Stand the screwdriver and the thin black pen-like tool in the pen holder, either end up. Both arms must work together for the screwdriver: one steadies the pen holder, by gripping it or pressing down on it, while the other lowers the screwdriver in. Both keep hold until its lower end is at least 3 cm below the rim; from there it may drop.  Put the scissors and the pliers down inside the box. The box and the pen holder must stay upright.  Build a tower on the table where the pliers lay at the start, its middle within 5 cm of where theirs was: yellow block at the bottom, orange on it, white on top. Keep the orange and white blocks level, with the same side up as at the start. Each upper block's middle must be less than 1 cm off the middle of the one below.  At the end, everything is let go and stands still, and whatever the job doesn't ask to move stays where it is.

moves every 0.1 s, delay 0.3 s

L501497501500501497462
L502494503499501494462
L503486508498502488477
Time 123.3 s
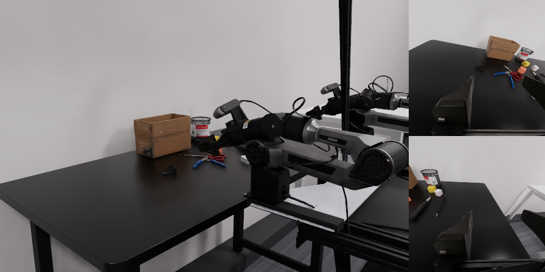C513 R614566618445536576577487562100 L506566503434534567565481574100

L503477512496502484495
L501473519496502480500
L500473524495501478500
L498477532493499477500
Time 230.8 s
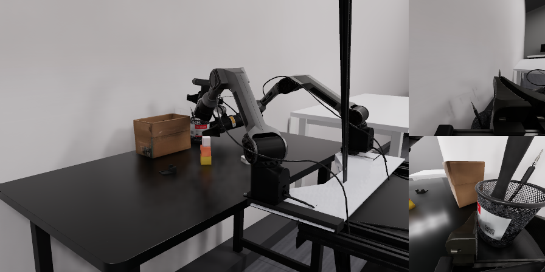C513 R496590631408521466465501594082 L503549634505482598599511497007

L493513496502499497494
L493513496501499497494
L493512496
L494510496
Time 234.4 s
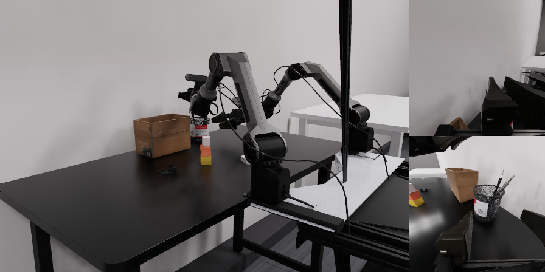C513 R515579639405521477475494597099 L491543616489490599599511512025

R507479518509515500500 L474490469489486499500
R505478520509515499500 L476491465489486498500
R504479519508514499500 L479493466489487497500
R505479517507514498500 L481494463489487496500
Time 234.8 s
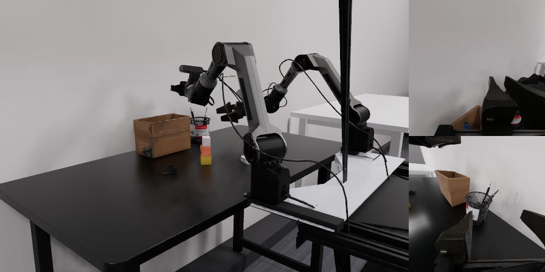C513 R518572643403521491488485598099 L483539609477498597596513523025

R507479515507515498500 L484495459488488495500
R509479515506515497500 L486497458488488495500
R512479514505515497500 L490499456488489494500
R515480513504515496500 L494501454487490494500
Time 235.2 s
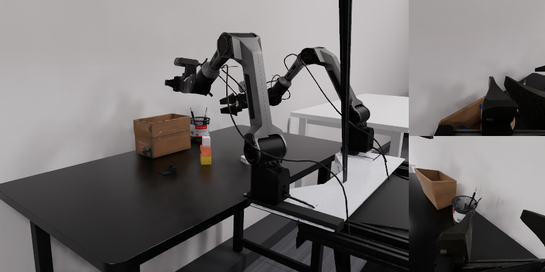C513 R520563651403522512506475597099 L475535597462511592592514536025

R517481511504516496500 L497503453487491493500
R520482509503516495500 L501505453488492492500
R524483507502515494500 L505507453488493491500
R526484505501515494500 L508509453488494491500
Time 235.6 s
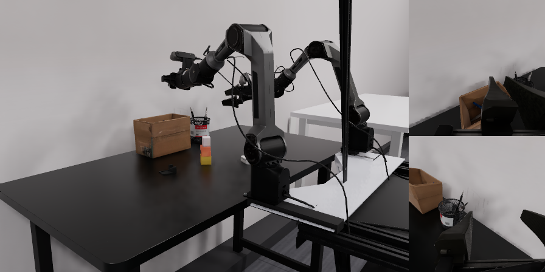C513 R525554656408523530522469592099 L472534583453525585588514545025

R518491503500510496500 L507507468491496493500
R521494498498510495500 L510508469492497493500
R526495494496511493500 L514510465492497492500
R533493492495512492500 L518511458491497491500
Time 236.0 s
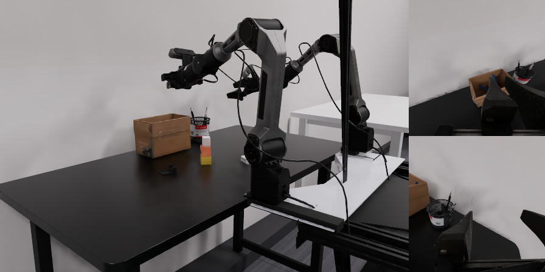C513 R533547658415527546536465587099 L473535569449538577586512550025

R523496494496508494500 L513509470493498493500
R524500489494507494500 L516510472493499492500
R528503482492507493500 L521512469493499491500
R535504477490508492500 L526514463491500490500
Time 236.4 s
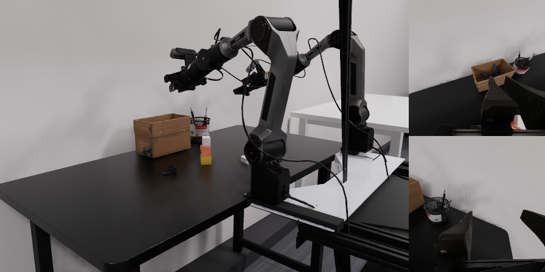C513 R541544657422533554544467584099 L477536559450546573585510552025

R525504482493505494500 L520511473493500493500
R522507478492502494500 L520511475494501493500
R523509472490501494500 L523512474495501492500
R527510466488500493500 L528513471494502490500
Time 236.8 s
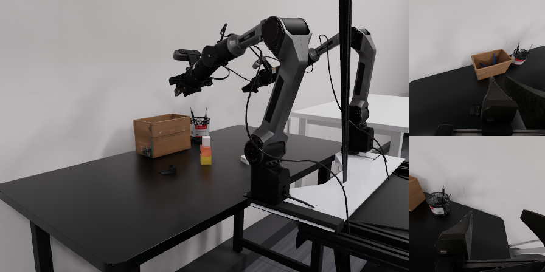C513 R550542652430542558550471582099 L482539549453555569585507553025

R520509473490500495500 L523511478495502492500
R517510470489499496500 L518509484496502494500
R516511465488497496500 L516508487496502495500
R516512462488495496500 L515507488497502496500
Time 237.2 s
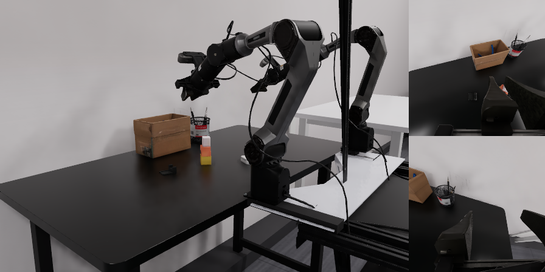C513 R559543644433551555550476583099 L488541541457562566585503552025

R512511470490495496500 L512506490497502496500
R505510473491495497500 L509505494498501497500
R501508475491494497500 L506504496
R499508476492494498500 L505503497
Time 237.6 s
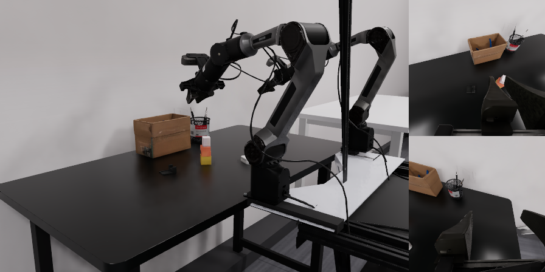C513 R565545633434560546548487587099 L492543537461566565586501551025

R499507479493494498500 L505503497
R498506482494495499500 L505503498
R499506485495496498500 L504502498
R498505487496496498500 L502501499
